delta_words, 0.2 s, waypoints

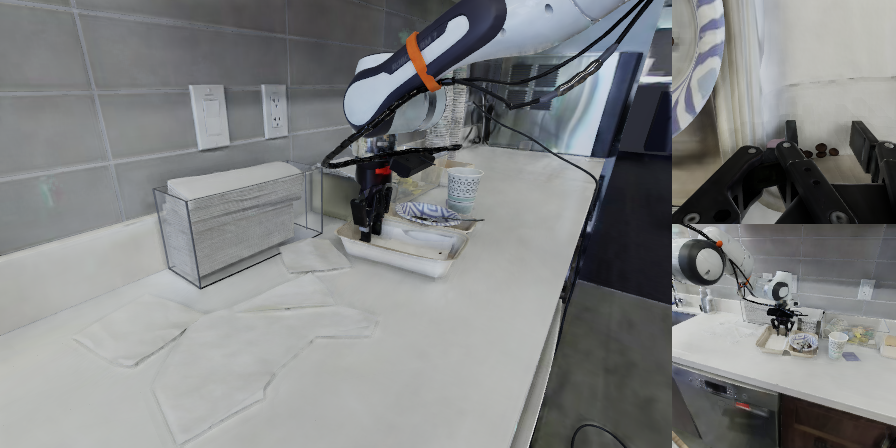R 80 307 696, 2 100 -2, -55 -1 -84, 44. Camera 329, 0 38 92, 100 -1 0

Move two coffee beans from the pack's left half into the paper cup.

R left 9 down 5 away 8 tipaway 1 tipleft 1 open 1
